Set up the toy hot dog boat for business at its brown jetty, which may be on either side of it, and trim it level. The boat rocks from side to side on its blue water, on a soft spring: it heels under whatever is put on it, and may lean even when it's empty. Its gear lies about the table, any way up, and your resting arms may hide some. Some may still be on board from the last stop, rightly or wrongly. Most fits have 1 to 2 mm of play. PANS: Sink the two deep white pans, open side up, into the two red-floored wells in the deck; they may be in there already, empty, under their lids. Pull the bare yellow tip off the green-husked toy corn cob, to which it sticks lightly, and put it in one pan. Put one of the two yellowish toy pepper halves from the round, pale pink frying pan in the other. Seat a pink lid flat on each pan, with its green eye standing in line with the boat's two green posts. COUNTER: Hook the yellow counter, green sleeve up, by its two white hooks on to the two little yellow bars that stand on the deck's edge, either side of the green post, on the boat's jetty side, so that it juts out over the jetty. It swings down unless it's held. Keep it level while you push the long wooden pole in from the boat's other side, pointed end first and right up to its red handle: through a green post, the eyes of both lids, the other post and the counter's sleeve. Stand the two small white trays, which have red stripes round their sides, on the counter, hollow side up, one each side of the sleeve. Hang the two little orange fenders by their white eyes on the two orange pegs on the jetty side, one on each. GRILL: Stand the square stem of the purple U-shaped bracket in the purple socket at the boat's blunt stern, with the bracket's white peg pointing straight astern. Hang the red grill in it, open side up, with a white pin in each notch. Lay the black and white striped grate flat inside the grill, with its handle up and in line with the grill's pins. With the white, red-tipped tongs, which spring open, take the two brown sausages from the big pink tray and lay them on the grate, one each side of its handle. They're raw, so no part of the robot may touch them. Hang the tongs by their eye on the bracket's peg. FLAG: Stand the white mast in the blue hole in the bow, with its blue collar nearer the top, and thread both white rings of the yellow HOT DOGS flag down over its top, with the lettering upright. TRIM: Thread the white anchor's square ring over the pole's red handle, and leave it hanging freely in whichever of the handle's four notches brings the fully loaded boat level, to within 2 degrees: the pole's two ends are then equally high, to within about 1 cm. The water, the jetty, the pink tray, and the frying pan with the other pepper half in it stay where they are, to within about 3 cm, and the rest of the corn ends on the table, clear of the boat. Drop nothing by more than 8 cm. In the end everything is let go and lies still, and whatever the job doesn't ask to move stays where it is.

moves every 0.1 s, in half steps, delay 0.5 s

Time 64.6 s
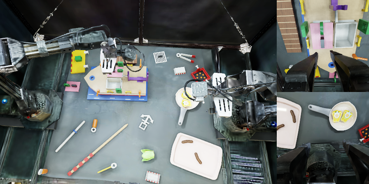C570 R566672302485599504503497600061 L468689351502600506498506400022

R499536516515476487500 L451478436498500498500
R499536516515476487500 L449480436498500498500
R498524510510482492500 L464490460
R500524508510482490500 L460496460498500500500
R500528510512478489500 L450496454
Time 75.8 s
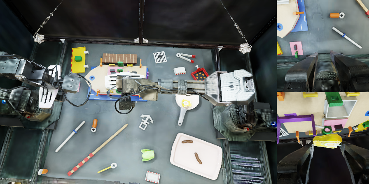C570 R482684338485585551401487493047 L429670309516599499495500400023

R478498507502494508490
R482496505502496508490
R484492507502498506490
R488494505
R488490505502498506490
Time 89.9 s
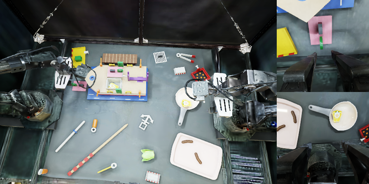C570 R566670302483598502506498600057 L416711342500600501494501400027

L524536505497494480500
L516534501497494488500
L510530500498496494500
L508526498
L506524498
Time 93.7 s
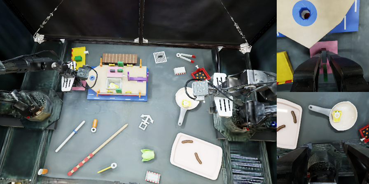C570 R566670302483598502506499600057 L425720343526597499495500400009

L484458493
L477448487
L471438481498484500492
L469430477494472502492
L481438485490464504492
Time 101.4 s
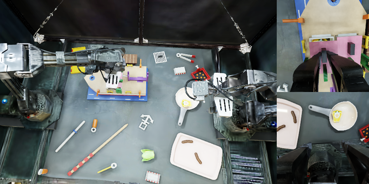C570 R566670302483598502506499600057 L468701338476597506503494600009

L494496498
L496494498
L498494500
L500496500
hold
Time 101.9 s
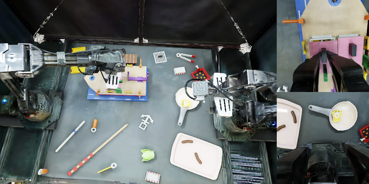C570 R566670302483598502506499600057 L468702338475597506503495600009

hold
hold
hold
hold
L500504502
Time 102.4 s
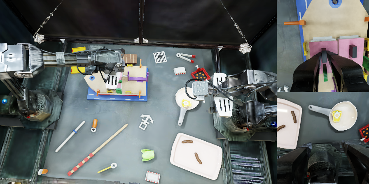C570 R566670302483598503506498600057 L467701338475597506503495600009

L498510502496500498492
L498512502
L498508502
L498504506
L498504506
L498502506
L498502506
L498502506
L498500504
hold
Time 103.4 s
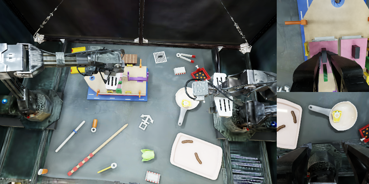C570 R566670302483598503506498600057 L467702337476597505503496600009

hold
hold
L500502502
hold
L498508502
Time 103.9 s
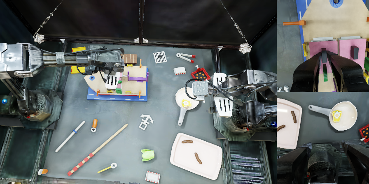C570 R566670302483598503506498600057 L467703338476597504503496600009

L500510502
L498512502
L498512500
L500510500
L500508500
L500508500
L500508500
L500508500
L498508500
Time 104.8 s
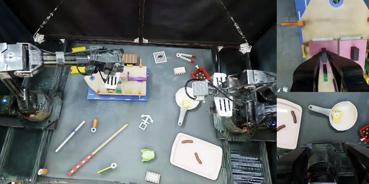C570 R566670302483598503506498600057 L467704338476597504503496600009

L498506500
L498502500
hold
L498502500500500500515
L498502500500500500515
L500502500500500500512
hold
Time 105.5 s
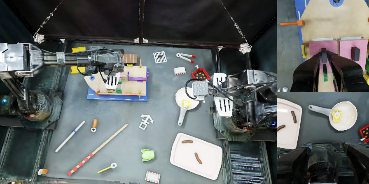C570 R566670302483598503506498600057 L467704338476597504503496600009

hold
hold
hold
L506480502
L510462500
L520436499
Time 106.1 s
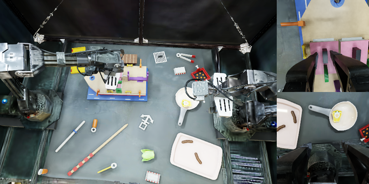C570 R566670302483598503506498600057 L467705338476597504503497600022

L528414497
L522434495
L514462495
L510480494500502494500
L510482494500502494500
L510484494500502494500
L510484496502504494500
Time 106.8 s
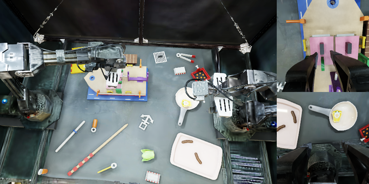C570 R566670302483598503506498600057 L468696339474596504502497600022

L508484496
L506490498
L502494500
hold
hold
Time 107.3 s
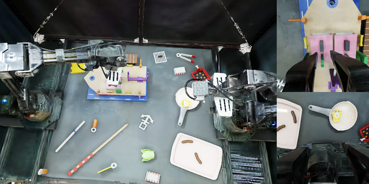C570 R566670302483598503506498600057 L469694338474597503502497600023

hold
hold
L501482484502510504500
L503460468504520506500
L498440448504530510500
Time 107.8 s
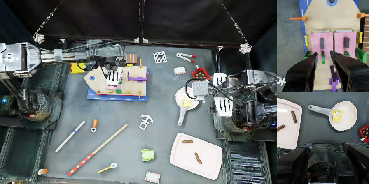C570 R566670302483598502506499600057 L470692338476597504503496600023

L495428436507536512500
L491440430509540514500
L489456428509540514500
L487494431511540516500
L485522433511540518500
L486526459509526514500
L484540461509526514500
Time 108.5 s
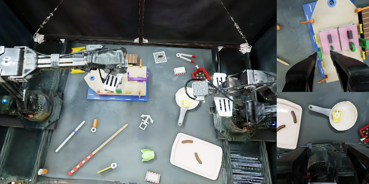C570 R566670302483598502506499600057 L470682329473595513523494597023

L482554459509532516500
L485546469507524514500
L482550461509528514505
L478556461513532513505
L474564451513540515505
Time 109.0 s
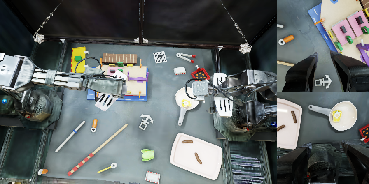C570 R566670302483598502506499600057 L468680314471592527550490586023

L469566445513544517500
L468562451515542517500
L464560458515542515500
L462558460515542515505
L462558464515542515505
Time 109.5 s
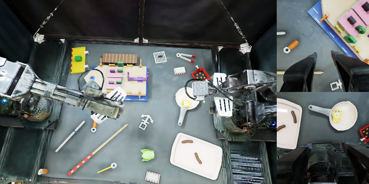C570 R566670302483598502506499600057 L465688305473588539569489571027

L460556468515542515505
L459554470517542513500
L457552472517542513500
L457548476517542513500
L470536491513528511500
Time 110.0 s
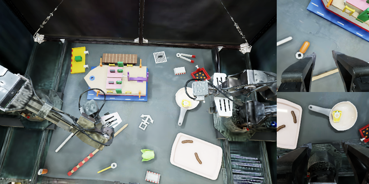C570 R566670302483598502506499600057 L459698293482582554590491543032

L474530491510526510500
L476528493510524508500
L473528489510526508500
L480522495508516506500
L482524507508512508505
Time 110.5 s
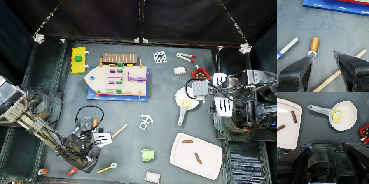C570 R566670302483598502506499600057 L452707284497577564599494512035

L485526515508510508505
L485528515510510508500
L483528515510510506500
L483526513508510506500
L485526515508510506500
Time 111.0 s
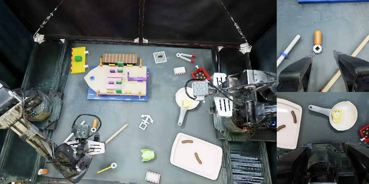C570 R566670302483598502506499600057 L449710280506575566600496496036

L487522515508508506500
L489518515508504506500
L489514515508502506500
L491512514506502506500
L491512514506500506500
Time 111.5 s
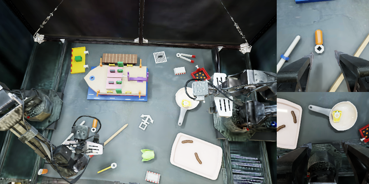C570 R566670302483598502506499600057 L447713281510574567599498488040

L491510514506500504500
L491510514506500504500
L492508510
L496506506
L498502504
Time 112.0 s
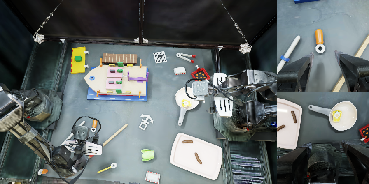C570 R566670302483598502506499600057 L447714281511573567599498486040

hold
hold
hold
L503510514500496500500
L503518528502492498500
